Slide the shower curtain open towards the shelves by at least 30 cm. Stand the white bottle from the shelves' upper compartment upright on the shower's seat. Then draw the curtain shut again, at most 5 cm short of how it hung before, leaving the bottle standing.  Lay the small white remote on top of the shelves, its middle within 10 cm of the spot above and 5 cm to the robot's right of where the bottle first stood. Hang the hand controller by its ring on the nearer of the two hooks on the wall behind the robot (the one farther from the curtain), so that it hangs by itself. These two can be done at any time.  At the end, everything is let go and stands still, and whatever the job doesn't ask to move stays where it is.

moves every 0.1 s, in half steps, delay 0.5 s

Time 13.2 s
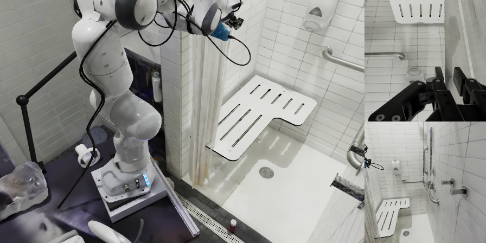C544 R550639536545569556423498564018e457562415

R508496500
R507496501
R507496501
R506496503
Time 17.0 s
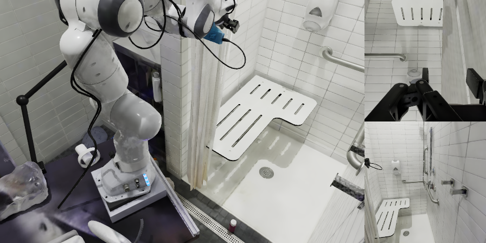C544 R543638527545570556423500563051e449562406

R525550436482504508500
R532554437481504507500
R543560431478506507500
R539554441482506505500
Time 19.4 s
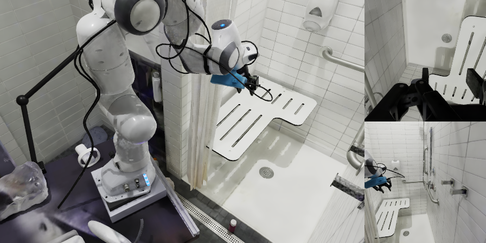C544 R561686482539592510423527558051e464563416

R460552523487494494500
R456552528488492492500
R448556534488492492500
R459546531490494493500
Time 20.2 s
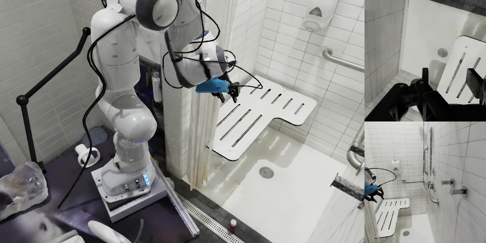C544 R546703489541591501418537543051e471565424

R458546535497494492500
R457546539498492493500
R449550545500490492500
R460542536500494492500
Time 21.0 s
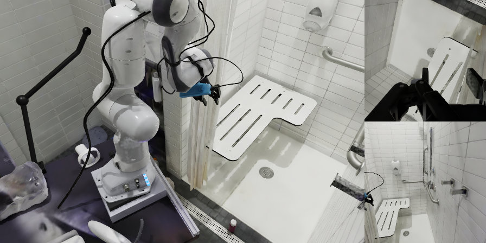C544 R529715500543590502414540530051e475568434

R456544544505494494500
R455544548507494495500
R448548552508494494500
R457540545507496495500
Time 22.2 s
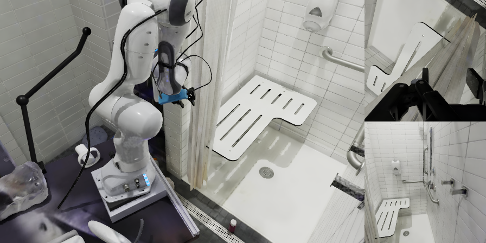C544 R502732517544589512411541517051e478577452

R451540558515500498500
R448540561517500499500
R441542568518500500500
R454536558518502500500
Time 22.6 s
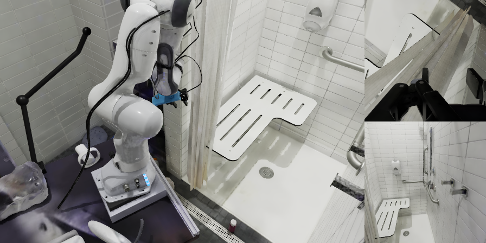C544 R494737523542589516410540515051e478581458

R451536561518504500500
R448536567520504502500
R443538575521504503500
R453532565520504502500
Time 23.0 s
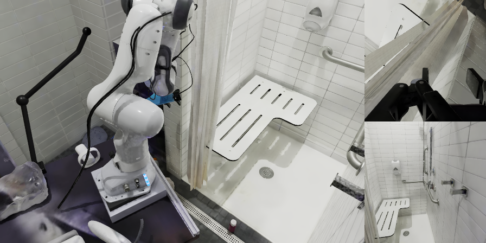C544 R485742529542588521409539515051e477586464

R453534568521506503500
R450534574524508503500
R447534584526508504500
R456528570521508503500
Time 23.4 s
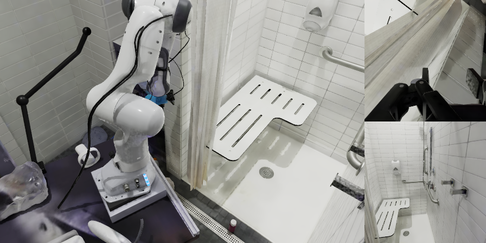C544 R477747536541587526409538517051e476591469

R456530576523510504500
R456528582526512504500
R453530592529514504500
R462526579526512504500
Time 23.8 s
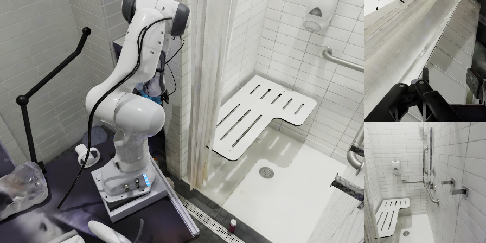C544 R469751544540586532409535520051e475597474

R461526583526514504500
R463524590527516506500
R462524600530518508500
R468520587526514507500
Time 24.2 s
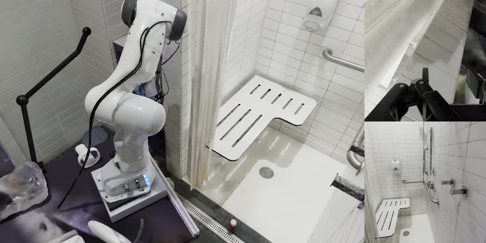C544 R462755553540584537409532525051e473604479

R471520589527518506500
R471518595529520507500
R469518607533524508500
R474514589529520507500
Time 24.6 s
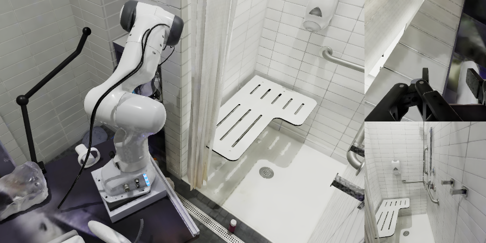C544 R456758563541581542410529532051e470611484

R477514592529522507500
R481514596530526508500
R483510600532528510500
R488510586527524508500
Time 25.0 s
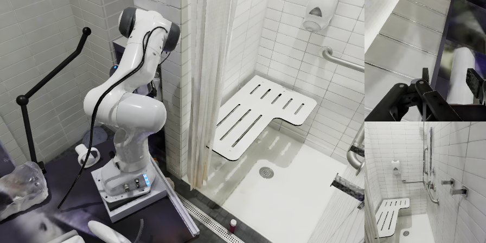C544 R451761574542578547412523541051e467618487

R491510576526524507500
R498508565523522507500
R500504559520522507500
R504502552519520506500
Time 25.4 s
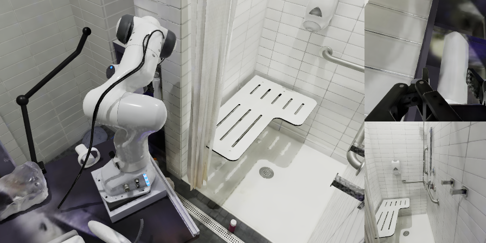C544 R447762585544574551415517550051e463626490

R505500545516520506500
R506502538516518506500
R508502534513518506500
R507500531513518506500
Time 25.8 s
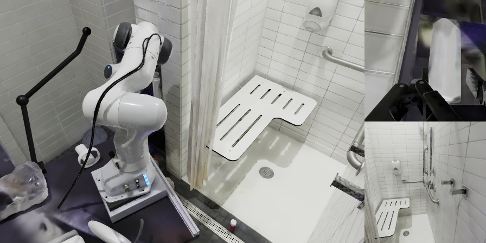C544 R444763595547570554419510557051e459634491

R509500529513518506500
R510500525512516505500
R510500519510514504500
R512500513510514504500
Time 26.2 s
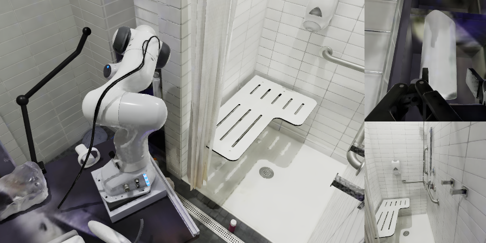C544 R443763600548568555421506561051e457638492

R512498511507512504500
R512498508507512504500
R513496506507512504500
R512498505506510503500
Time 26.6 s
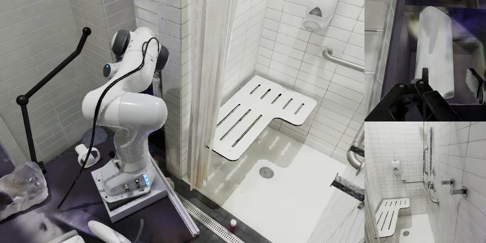C544 R443764603549567556423504563051e456641492

R509500502503506503500
R504502501
hold
hold
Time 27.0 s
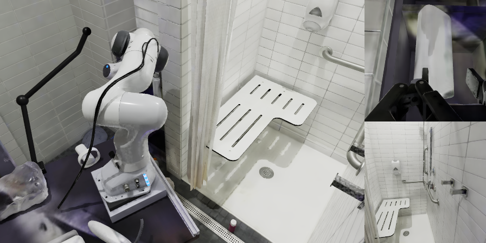C544 R443764604550566556424502565051e456642492

hold
hold
hold
hold
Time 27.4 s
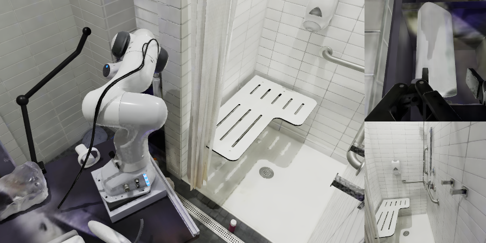C544 R444764605551566555426500568051e456643492

hold
R503500500500498500534
R508502500500498500534
R513504501500498500531
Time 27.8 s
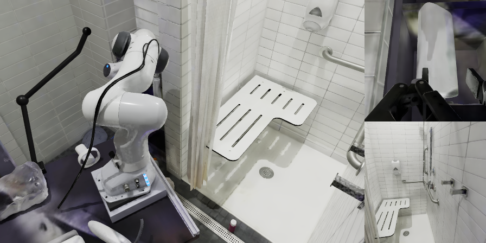C544 R444764605551566555427500568051e456644492

R514506502500498500522
R521506513500496500513
R527504524
R533502538
R537502546501494499500
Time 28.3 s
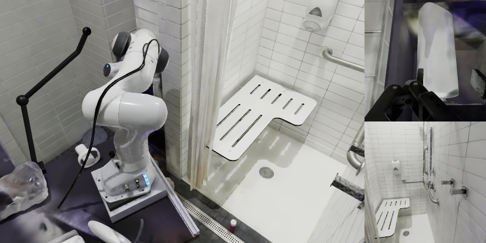C544 R445764605551566555427500568067e456644492

R537504549500494500500
R531506546499494499500
R523508540499494499500
R512508529499494499500
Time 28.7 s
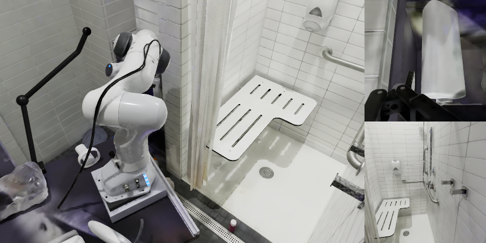C544 R448764605552566554428500569085e458645492

R507508525
R506506524
R506502524
R506502524
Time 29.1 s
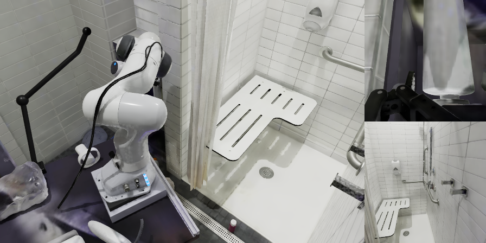C544 R454764611552566555428500569085e459648492

R506502524
R504504522
R501504517
R496504513e484510499
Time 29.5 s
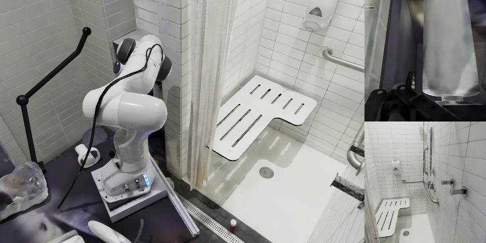C544 R457764613552565555428500569085e459651492

R492504509e484506499
R492500509
R492498509
R491498508
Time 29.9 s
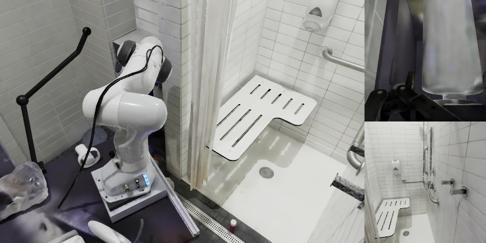C544 R459764616552565555427500569085e459653491

R492496509500496500460
R495496506500498500460
R497498503500498500460
R500500500500498500460
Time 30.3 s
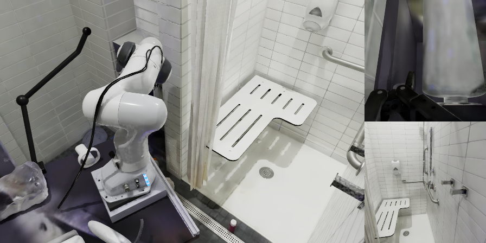C544 R459765616552566555428500569085e459654491

R500500500500500500460
R500500500500500500460
hold
hold
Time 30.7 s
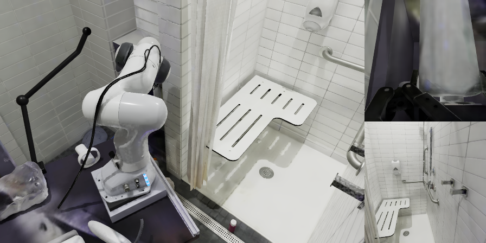C544 R458765617551566555426500568075e457655491

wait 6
R498488496
R495478493
R482466478
R468454464
R452448443
R444440428
R451438426
R471444412504508496490
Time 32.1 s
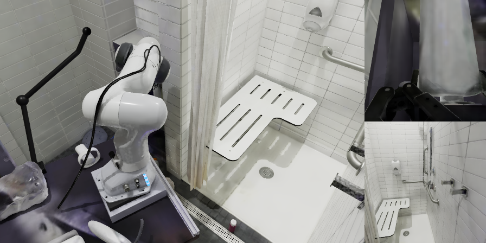C544 R458765617551566556426500567074e457654491

R490450400504510496490
R504458391504512496490
R512458414504510496490
R525462415507510495490e505408488
